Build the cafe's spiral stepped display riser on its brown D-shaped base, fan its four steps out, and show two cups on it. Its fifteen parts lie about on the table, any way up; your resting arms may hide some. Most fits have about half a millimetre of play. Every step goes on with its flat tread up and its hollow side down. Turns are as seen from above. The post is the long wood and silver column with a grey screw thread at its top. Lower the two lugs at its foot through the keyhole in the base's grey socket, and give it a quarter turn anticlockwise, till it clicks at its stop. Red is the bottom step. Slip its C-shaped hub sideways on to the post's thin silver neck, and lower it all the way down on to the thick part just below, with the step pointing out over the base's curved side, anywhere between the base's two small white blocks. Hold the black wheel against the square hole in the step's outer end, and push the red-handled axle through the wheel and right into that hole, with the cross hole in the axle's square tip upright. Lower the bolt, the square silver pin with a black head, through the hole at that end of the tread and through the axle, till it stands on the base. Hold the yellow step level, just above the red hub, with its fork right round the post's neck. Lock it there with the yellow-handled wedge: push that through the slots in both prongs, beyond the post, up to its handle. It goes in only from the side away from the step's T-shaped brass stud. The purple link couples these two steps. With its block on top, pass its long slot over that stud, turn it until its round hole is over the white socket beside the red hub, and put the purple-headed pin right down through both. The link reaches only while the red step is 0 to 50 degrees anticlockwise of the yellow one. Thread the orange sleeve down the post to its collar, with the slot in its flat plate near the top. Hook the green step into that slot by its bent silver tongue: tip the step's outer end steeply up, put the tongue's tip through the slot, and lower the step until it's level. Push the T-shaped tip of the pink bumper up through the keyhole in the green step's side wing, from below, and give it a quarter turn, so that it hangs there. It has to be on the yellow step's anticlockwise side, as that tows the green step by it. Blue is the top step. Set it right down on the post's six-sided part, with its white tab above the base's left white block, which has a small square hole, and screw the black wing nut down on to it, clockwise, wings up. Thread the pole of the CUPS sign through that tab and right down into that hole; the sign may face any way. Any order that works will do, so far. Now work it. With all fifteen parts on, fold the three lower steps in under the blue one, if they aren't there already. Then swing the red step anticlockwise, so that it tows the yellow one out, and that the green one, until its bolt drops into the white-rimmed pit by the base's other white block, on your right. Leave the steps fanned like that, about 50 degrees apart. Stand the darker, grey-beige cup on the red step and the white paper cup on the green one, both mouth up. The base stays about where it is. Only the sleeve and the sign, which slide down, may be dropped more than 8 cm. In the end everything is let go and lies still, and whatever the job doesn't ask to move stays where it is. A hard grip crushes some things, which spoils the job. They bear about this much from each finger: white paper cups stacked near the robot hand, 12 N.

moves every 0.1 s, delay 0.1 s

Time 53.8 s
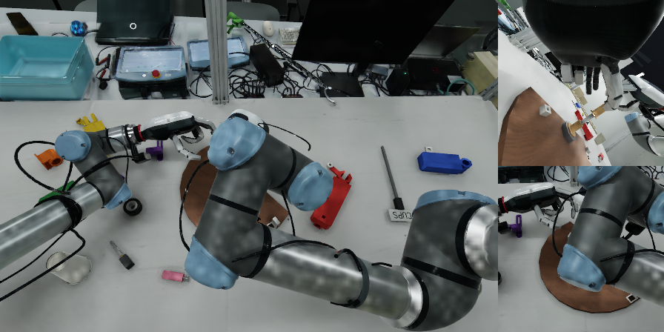C560 R503661354500600500445499584021 L477673365569476432433515427061

hold
R500500500500497499490
R501500500500494499490
R501499500500491500490
R502499500499491500490
R501499501499491500490
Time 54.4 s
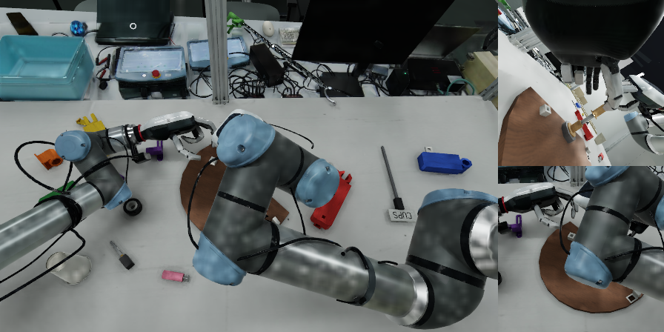C560 R503661354500600500439500580021 L477673365569476432433515427061

R501499501500492500490
R501499501500492500490
R500499500500492500490
R500499501500491500490
R500499501500491500490
